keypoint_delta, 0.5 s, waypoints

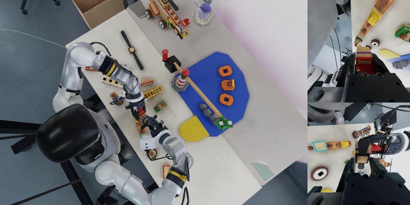R -18 725 56, -54 59 60, -7 -74 67, 31. L -61 746 83, 14 73 -67, 66 43 61, 31. Camera 900, 0 98 19, 100 0 0

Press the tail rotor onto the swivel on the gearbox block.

R496502501498479518503525478 L499501499473490483515516522
